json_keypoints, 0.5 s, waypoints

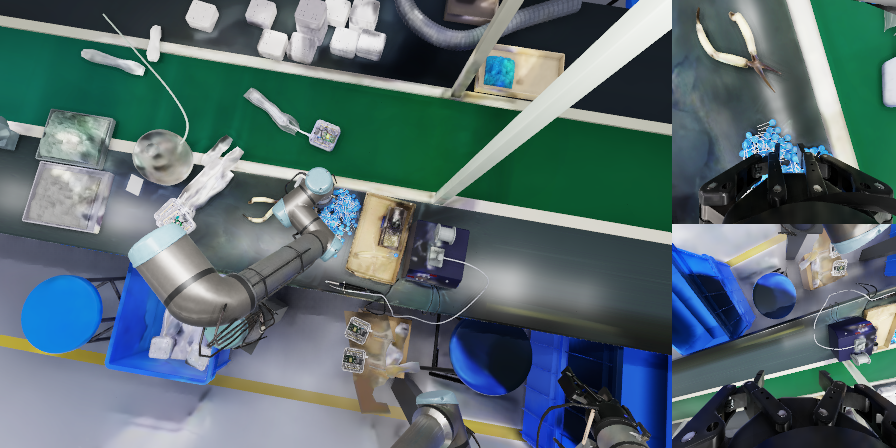R 374 -442 428, 48 1 -87, -1 100 1, 88. L 497 353 45, 0 0 -100, 100 4 0, 31. Camera 271 163 1338, 14 9 -99, 50 -87 0
{"right": {"points": [316.0, -442.8, 532.8, 374.6, -495.5, 427.5, 373.7, -388.0, 428.1]}, "left": {"points": [496.8, 352.7, 165.3, 522.8, 353.7, 45.4, 471.4, 351.5, 45.3]}}

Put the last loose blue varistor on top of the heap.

{"right": {"points": [316.0, -442.8, 532.8, 374.6, -495.6, 427.5, 373.7, -388.0, 428.1]}, "left": {"points": [465.6, 401.3, 160.2, 490.5, 392.9, 40.3, 441.5, 409.1, 40.1]}}
